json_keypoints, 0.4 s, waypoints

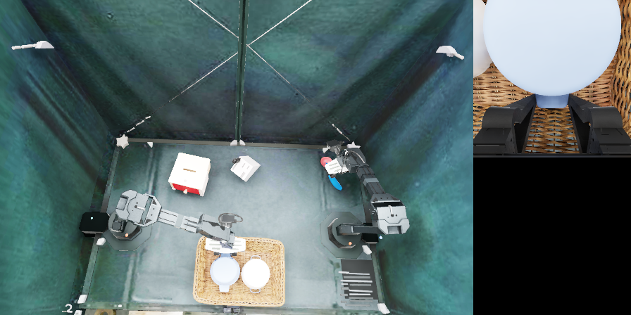R 254 -443 67, 0 0 -100, -38 93 0, 48. L -105 33 42, -14 -2 -99, -1 100 -2, 36. Camera -281 14 1317, 43 -1 -90, 4 -100 2
{"right": {"points": [253.9, -442.4, 187.4, 266.5, -474.4, 67.5, 240.8, -411.4, 67.3]}, "left": {"points": [-88.0, 34.9, 160.9, -105.1, 60.6, 41.6, -104.6, 4.8, 42.6]}}

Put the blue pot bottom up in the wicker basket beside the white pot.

{"right": {"points": [254.1, -442.4, 187.3, 266.6, -474.4, 67.3, 240.9, -410.9, 67.2]}, "left": {"points": [-91.3, 36.8, 144.3, -107.2, 47.5, 25.5, -107.3, 27.5, 25.3]}}
